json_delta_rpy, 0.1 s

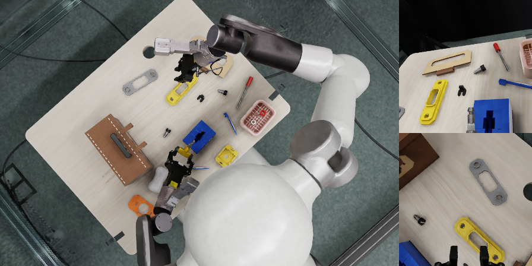R 418 -149 220, 24 49 -84, 72 -67 -19, 26. L 225 14 110, 42 -76 -49, -90 -28 -34, 48. Camera 182 -22 1421, 5 -4 -100, -67 -74 0

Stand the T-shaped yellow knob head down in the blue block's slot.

{"right": {"position": {"x": -10.2, "y": 6.3, "z": 5.0}, "rotation": {"roll": 0.1, "pitch": 1.7, "yaw": 2.5}, "grip": 0.37}, "left": {"position": {"x": 9.2, "y": -4.7, "z": 5.7}, "rotation": {"roll": -2.0, "pitch": -2.2, "yaw": 1.6}, "grip": 0.06}}
